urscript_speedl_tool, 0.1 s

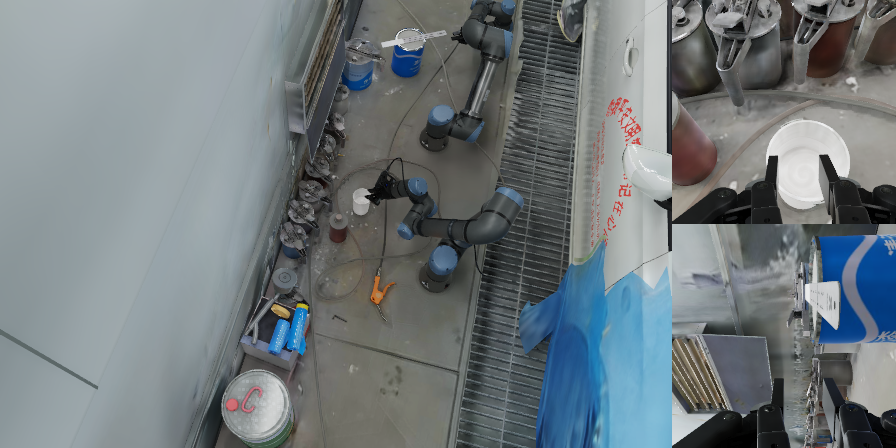R 663 2251 2252, -96 -3 -28, -3 100 -2, 28. L 194 2291 1317, -63 72 29, 42 1 91, 30. Camera 2482, 2 89 45, 100 -2 0

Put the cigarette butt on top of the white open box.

speedl(in_tool([-0.009, -0.026, -0.009, 0.00, 0.00, 0.00]), a=5) # right
rq_move(173) # right
speedl(in_tool([0.069, 0.230, 0.090, 0.16, 0.16, -0.15]), a=5) # left
rq_move(168) # left
